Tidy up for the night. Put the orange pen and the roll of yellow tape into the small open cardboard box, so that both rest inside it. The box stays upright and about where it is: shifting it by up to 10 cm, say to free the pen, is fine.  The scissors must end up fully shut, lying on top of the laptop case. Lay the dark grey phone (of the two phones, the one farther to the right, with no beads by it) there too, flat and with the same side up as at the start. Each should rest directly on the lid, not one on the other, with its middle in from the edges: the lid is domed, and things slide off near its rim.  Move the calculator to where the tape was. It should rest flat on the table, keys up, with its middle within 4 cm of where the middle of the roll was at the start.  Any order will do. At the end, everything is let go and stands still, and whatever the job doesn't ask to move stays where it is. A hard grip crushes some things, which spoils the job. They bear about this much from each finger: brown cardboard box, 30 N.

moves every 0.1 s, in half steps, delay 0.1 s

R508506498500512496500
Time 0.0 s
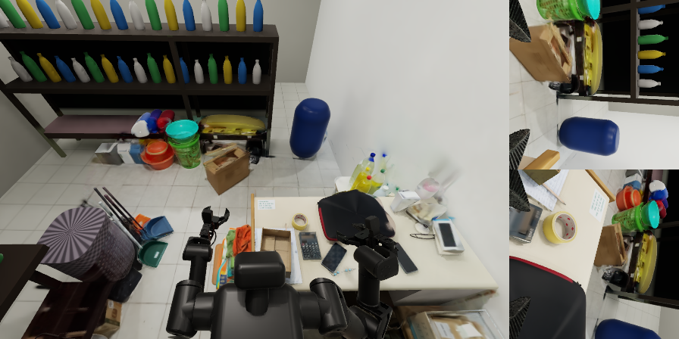C547 R614743378465559573591503541095e613754280 L452776430515526595599499485095e439772285

R514512496498524492500
R535540481497536488500
R564562472496544486500
R575582463493540494494
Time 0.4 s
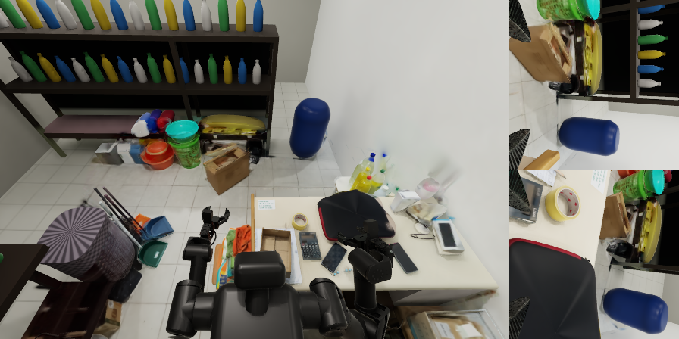C547 R622748376487561578598495519095e610756277 L452776430515526595599499485095e439772285

R577590462493534499494
R588592461490534502492
R588592461487532506494
R590590462482532508494
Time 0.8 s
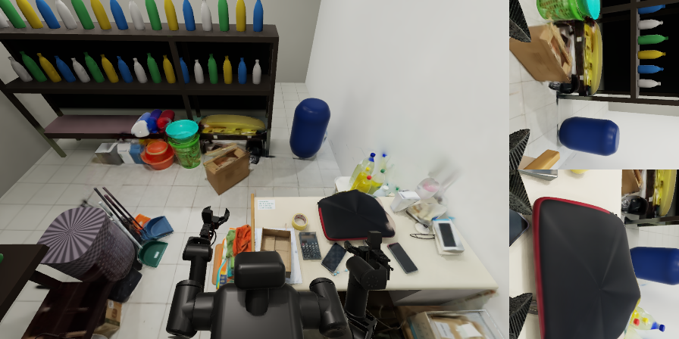C547 R639765369509565575600493494088e599763272 L452776430515526595599499485095e439772285

R589590463479532512500
R579582472472534515500
R570578476466536518500
R541550498473526513500
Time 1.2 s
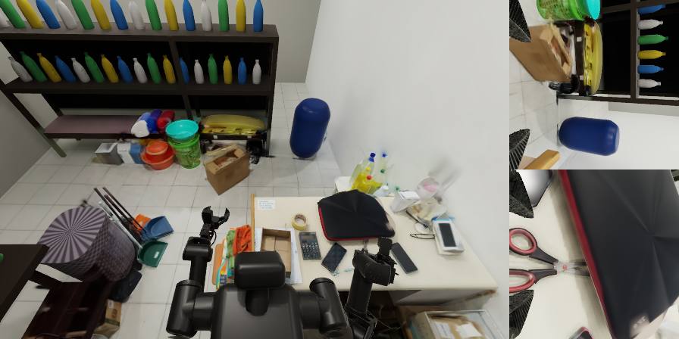C547 R657783360519579558595499470084e600762276 L452776430515526595599499485095e439772285

R517534508479522512500
R502512514492510506500
R495502509
R496498502
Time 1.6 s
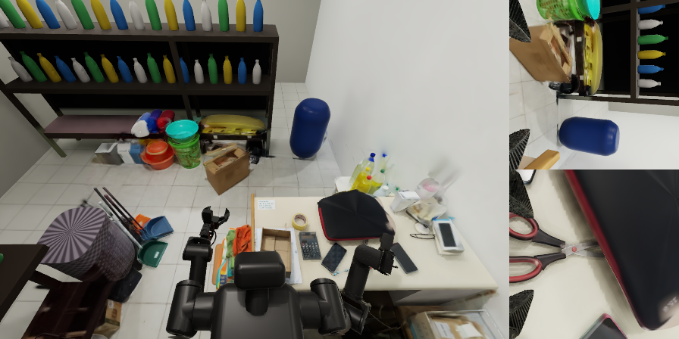C547 R662789360521586547591499459084e599762289 L452776430515526595599499485095e439772285

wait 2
R502522514507502497500
R506542526514504493500
R497548530513502500500
R500544529506502504500
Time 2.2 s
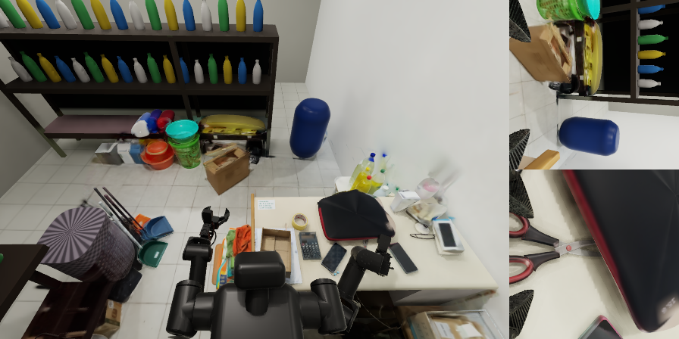C547 R663795364525583551591498458084e591766293 L452776430515526595599499485095e439772285

R508532521
R505522515
R504504503500500500483
R497490495500500500483
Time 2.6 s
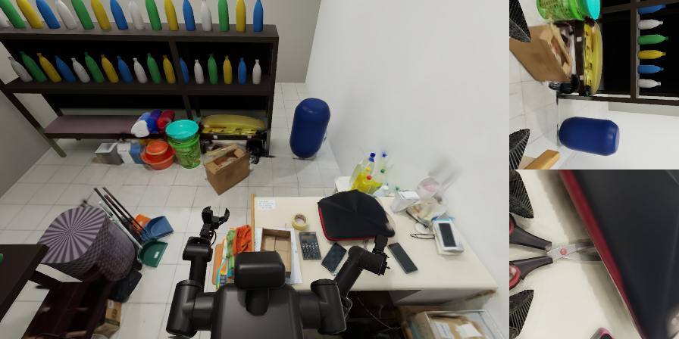C547 R663801367524582552591500458082e587767297 L452776430515526595599499485095e439772285

R498484492499500498471
R500486491499500498479
R501490493500500500460
R501490493500500500460e496502500
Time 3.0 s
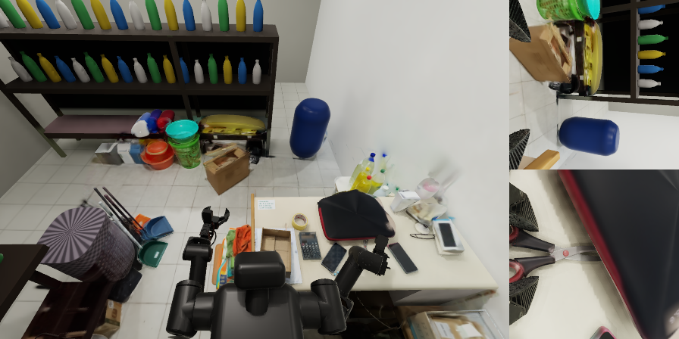C547 R663798366524582552591500458051e587766296 L452776430515526595599499485095e439772285

R502494495499500498460e495502503
R502498499502500499460
R503498501502500499460
R504496498500502500460
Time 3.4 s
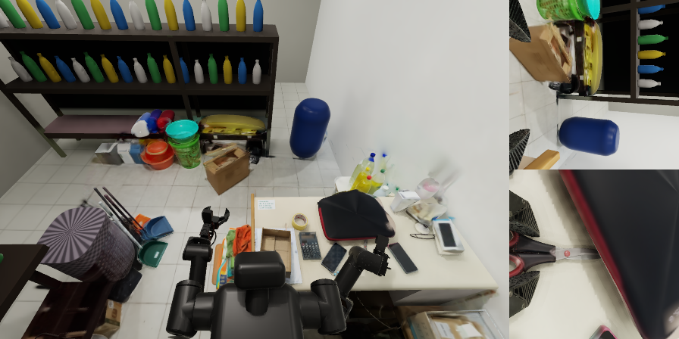C547 R662798366524582552591500458043e587767296 L452776430515526595599499485095e439772285

R502496499
R503496501
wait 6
R499496498
R497490495
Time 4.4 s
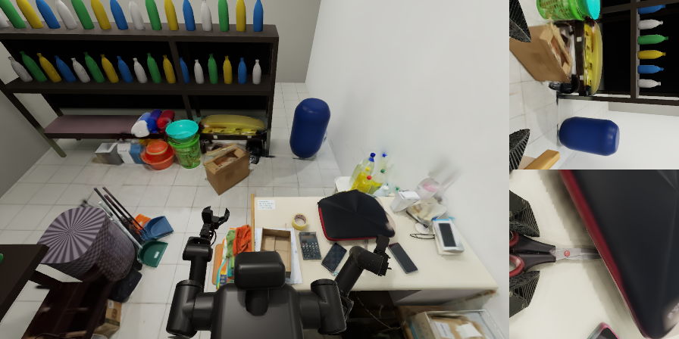C547 R663797365524582551590500457043e587767295 L452776430515526595599499485095e439772285

R487492473
R480498452
R472504436
R471504428
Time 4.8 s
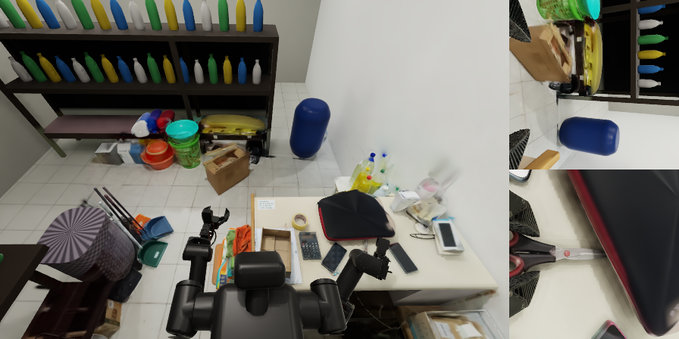C547 R660795360524582552591500458043e586768291 L452776430515526595599499485095e439772285

R476494439501498497490
R481484454504498494490
R492456482511496486490
R500436504517492481490e486502471
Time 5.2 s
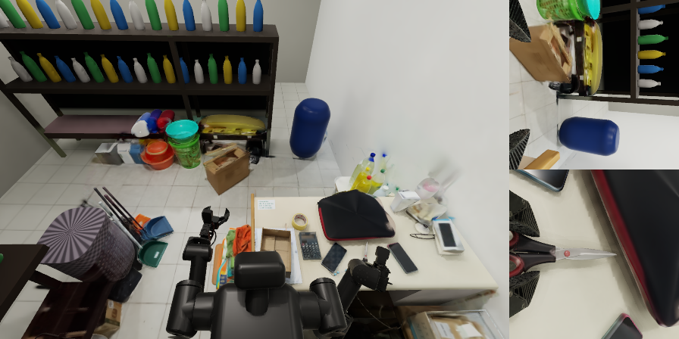C547 R655792351526580555591498459043e582770282 L452776430515526595599499485095e439772285

R514428544519490480490e506498499
R529432571517490479490
R536438605515488484490
R537450617510488489490
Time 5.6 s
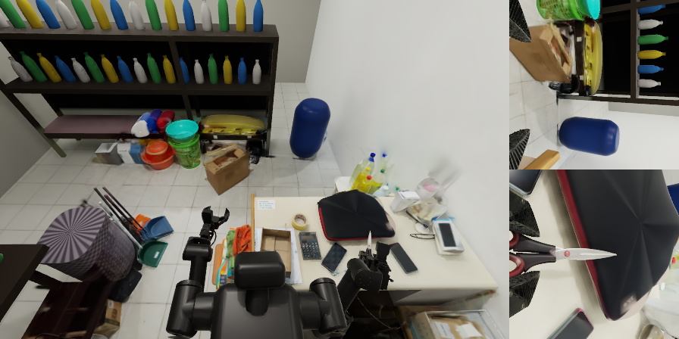C547 R659779361532568566593490465043e582769284 L452776430515526595599499485095e439772285

R542460626505488491490
R542466628502488495490e564462576
R543474630498486501490e576448577
R545480625495486503490
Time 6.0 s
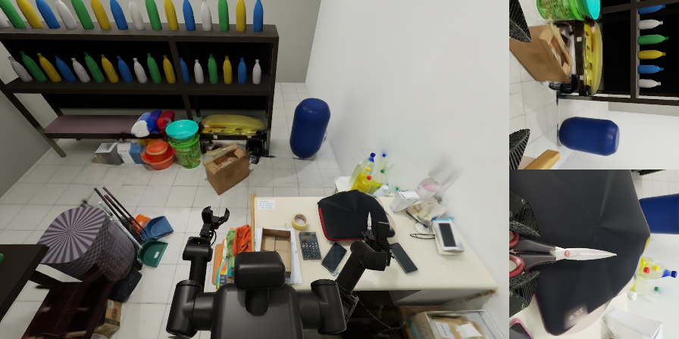C547 R667773386528565570596487474043e593763300 L452776430515526595599499485095e439772285

R544488617488484508490
R537496608484480512490
R531502571485482511490
R520510539486484513490
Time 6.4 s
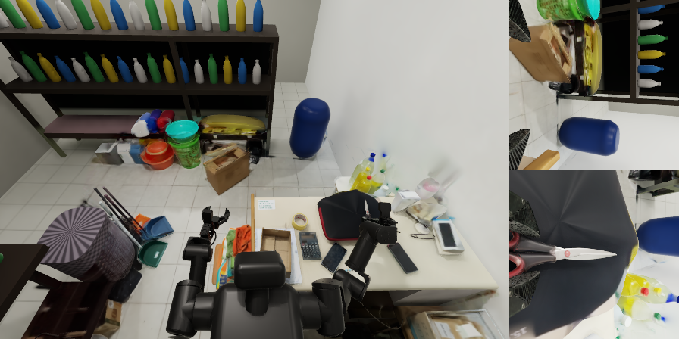C547 R674773409514573567599492488043e606748315 L452776430515526595599499485095e439772285

R509520515493492508490
R507520506
R499516503501500502515
R497510499499500503515
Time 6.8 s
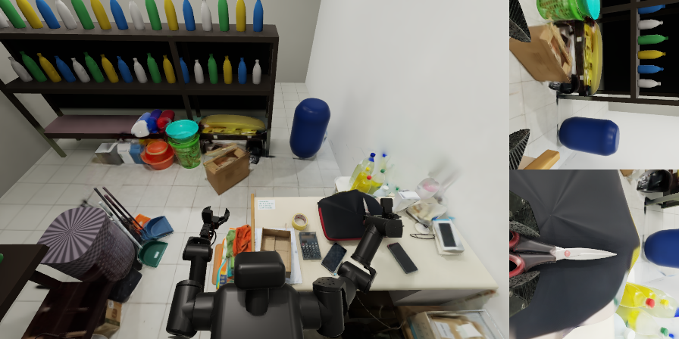C547 R676776412508576564600495493044e611740320 L452776430515526595599499485095e439772285

R499504498500500500513
R500502500500500500506
hold
hold
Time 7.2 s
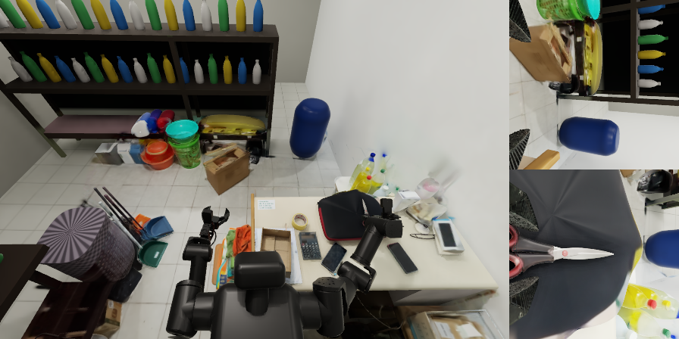C547 R676777412507577564600496493057e611740320 L452776430515526595599499485095e439772285

hold
hold
R499484498498506501500
R502468495496510502500
R510464480494522505494
